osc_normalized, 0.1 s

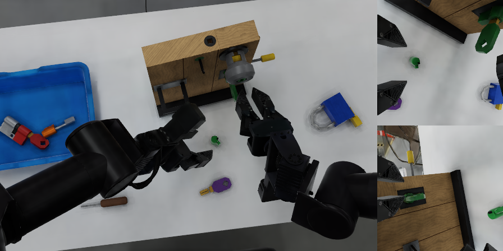R 501 -125 189, 81 13 -57, -5 99 14, 22. L 425 -11 89, 17 -52 -84, -87 -48 12, 55. Camera 233 38 1178, 22 -2 -98, -11 -99 0

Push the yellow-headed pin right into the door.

[0.014, -0.050, 0.027, 0.091, 0.008, -0.058, 0.79, 0.018, -0.025, -0.059, -0.004, -0.064, -0.066, 0.15]
